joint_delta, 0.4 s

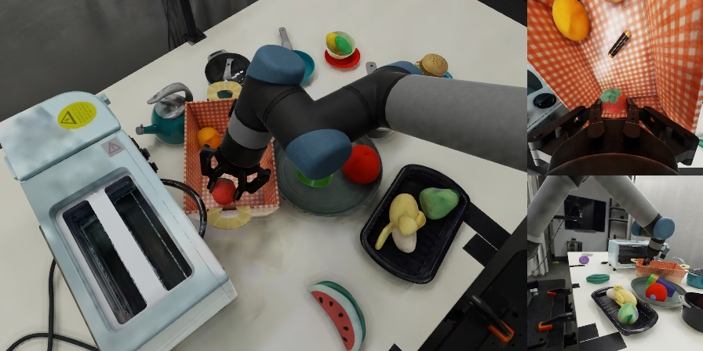R joints -190 -56 92 -124 -65 44, 679 124 68, 4 42 -91, -80 -53 -28, 40. Camera 410 249 677, 35 -30 -89, -65 -76 0

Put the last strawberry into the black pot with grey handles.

R436423477612492506460
